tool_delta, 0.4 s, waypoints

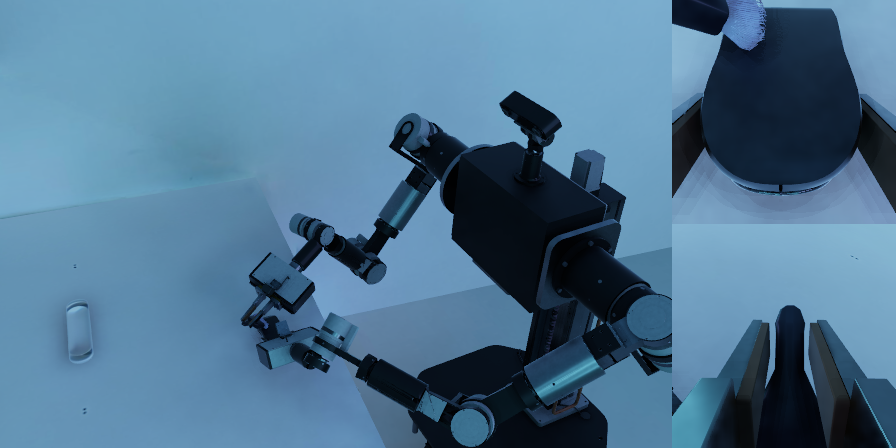R -208 1164 1296, -62 35 -70, -79 -23 57, 16. L -148 1232 1305, -37 49 79, 90 -1 43, 56. Base. Camera 1255, 0 56 83, 100 0 0

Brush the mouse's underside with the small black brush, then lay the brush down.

R495493483500500500484 L500500500500500500494
